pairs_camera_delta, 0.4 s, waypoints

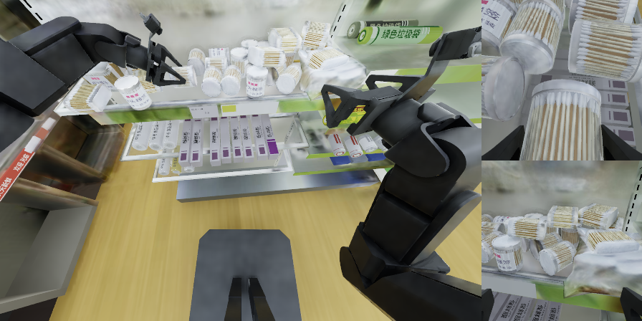R 209 -142 274, -29 -79 54, 96 -25 14, 99. L -188 -271 455, 80 10 59, 22 87 -45, 57. Base. Camera 295, 0 -50 -87

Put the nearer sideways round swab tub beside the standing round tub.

R: position x=+0 y=+0 z=+0 | L: position x=+0 y=-1 z=-1 rotation rx=+0.1 ry=+0.4 rz=+0.3 grip=-41 | base forward=+0 left=+0 turn_left=+0.0
